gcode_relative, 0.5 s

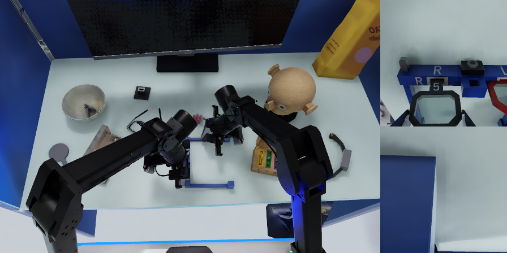R 394 -60 15, 1 50 -87, -100 1 0, 8. L 277 0 71, -1 -26 -96, 100 -1 -1, 45. Camera -4 -5 864, 46 -1 -89, -2 -100 0

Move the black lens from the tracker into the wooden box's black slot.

T1 G91 G1 X-1.1 Y-0.3 Z0.0 A0.0 B0.1 C-0.1 S0.0
T2 G91 G1 X-0.3 Y0.2 Z0.3 A0.0 B0.0 C0.0 S0.0
